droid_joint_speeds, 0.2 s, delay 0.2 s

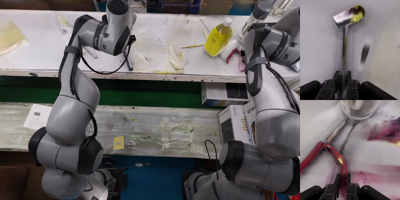R joints 39 4 -58 -91 8 103 -25, 601 -462 469, 21 1 -98, 8 -100 1, 14. L joints -28 9 13 -84 9 107 -39, 655 161 469, 29 11 -95, 36 -93 0, 17. Camera 73 2 1204, 37 1 -93, 3 -100 0

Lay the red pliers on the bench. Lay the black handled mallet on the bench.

[0.03, -0.09, 0.01, 0.12, -0.09, -0.17, 0.06, 1.00, -0.02, -0.06, 0.00, 0.11, 0.01, -0.17, 0.00, 1.00]
